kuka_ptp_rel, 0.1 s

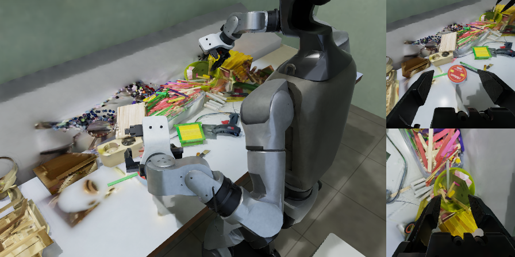R joints -85 -55 66 2 25 51 42, 383 -111 143, 46 22 -86, 88 -19 43, 49. L joints 22 31 65 -36 -17 40 -78, 173 285 162, 80 -36 -48, -46 -88 -12, 82. Camera -208 511 608, 55 -51 -67, -68 -73 0

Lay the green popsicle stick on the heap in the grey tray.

R: GRIP(49.6)
L: PTP_REL {A1 0.51, A2 3.13, A3 -2.10, A4 0.07, A5 1.91, A6 -0.02, A7 0.93}
L: GRIP(70.6)
